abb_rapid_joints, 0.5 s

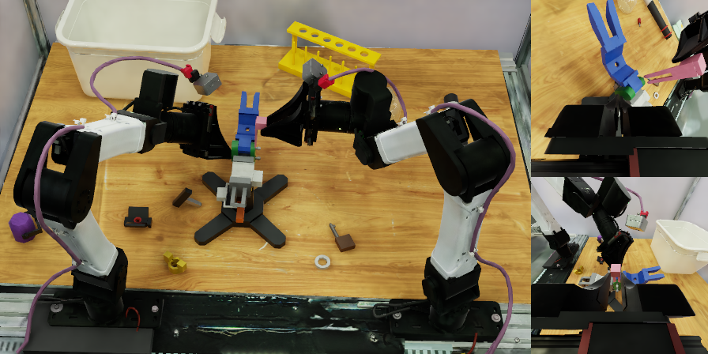R joints 29 96 44 56 -59 1, 289 19 214, 4 100 4, 100 -5 5, 17. L joints -18 79 43 -2 36 -5, 297 102 133, 42 -75 -51, -61 -65 45, 0. Camera -668 0 1199, 64 2 -77, 3 -100 0
T_ROB_R: MoveAbsJ [28.9,96.1,43.9,56.3,-58.8,0.6], vmax, fine, tool0;
T_ROB_R: g_MoveTo 17.0;
T_ROB_L: MoveAbsJ [-17.8,79.5,42.6,-2.2,36.5,-5.3], vmax, fine, tool0;
T_ROB_L: g_MoveTo 0.0;

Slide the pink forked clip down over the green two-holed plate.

T_ROB_R: MoveAbsJ [28.6,98.4,43.2,59.1,-58.7,1.7], vmax, fine, tool0;
T_ROB_R: g_MoveTo 0.0;
T_ROB_L: MoveAbsJ [-18.0,79.0,43.1,-1.7,37.4,-5.2], vmax, fine, tool0;
